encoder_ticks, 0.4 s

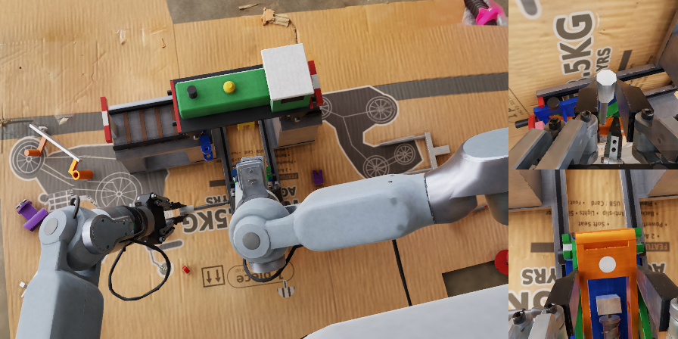R joints -21 74 -71 85 105 7 70, 386 1 75, 44 -7 -90, -7 -100 5, 46. L joints 69 -63 -16 -88 -143 5 -58, 367 147 83, 20 -51 -84, 97 -3 25, 15. Camera 110 65 1206, 26 -6 -96, -22 -98 0
1813,2889,1242,3010,3243,2129,2848,46,2831,1336,1861,1052,417,2108,1384,15

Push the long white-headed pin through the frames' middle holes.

1813,2889,1242,3010,3243,2129,2848,1,2849,1322,1868,1058,445,2131,1428,0
